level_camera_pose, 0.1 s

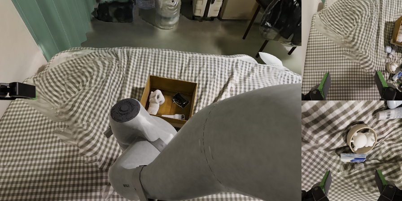R -37 724 221, 5 100 -3, 68 -2 74, 88. L -332 408 286, -2 87 50, 100 0 5, 88. Camera 834, 0 83 55, 100 0 0
R491681305505600497568498574088 L417602322498587550600500505088

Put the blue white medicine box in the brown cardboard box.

R492680304505600497568499574088
